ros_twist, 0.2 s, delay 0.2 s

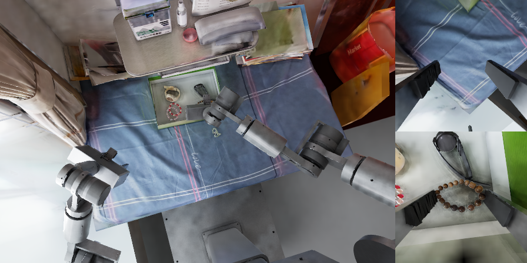R 546 -67 36, 42 -8 -90, -18 -98 0, 73. L 403 303 172, 17 -20 -97, -74 -67 0, 70. Camera 225 65 1198, 19 -6 -98, -27 -96 0

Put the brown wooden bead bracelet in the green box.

right_twist: {linear: {x: 0.001, y: -0.002, z: 0.000}, angular: {x: 0.01, y: 0.01, z: 0.00}}
right_gripper: {position: 0.087}
left_twist: {linear: {x: 0.000, y: 0.000, z: 0.000}, angular: {x: 0.00, y: 0.00, z: 0.00}}
left_gripper: {position: 0.070}
